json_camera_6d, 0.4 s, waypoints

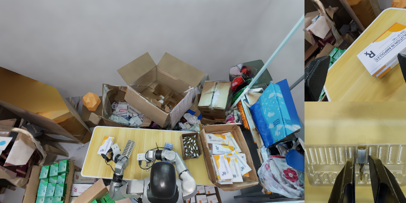R -29 453 1180, -12 57 81, 5 -81 58, 14. L -317 353 1101, -79 -21 58, 62 -24 75, 81. Camera 1249, 0 -57 -82
{"right": {"position": [-0.029, 0.453, 1.180], "rotation": [-0.991, -0.112, -0.071, 0.050, -0.811, 0.583], "gripper": 0.014}, "left": {"position": [-0.317, 0.353, 1.101], "rotation": [0.015, -0.947, -0.321, 0.617, -0.244, 0.748], "gripper": 0.081}}

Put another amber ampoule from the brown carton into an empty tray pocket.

{"right": {"position": [0.030, 0.364, 1.078], "rotation": [-0.962, -0.271, -0.025, 0.192, -0.743, 0.641], "gripper": 0.013}, "left": {"position": [-0.318, 0.353, 1.102], "rotation": [0.015, -0.947, -0.320, 0.616, -0.244, 0.749], "gripper": 0.082}}
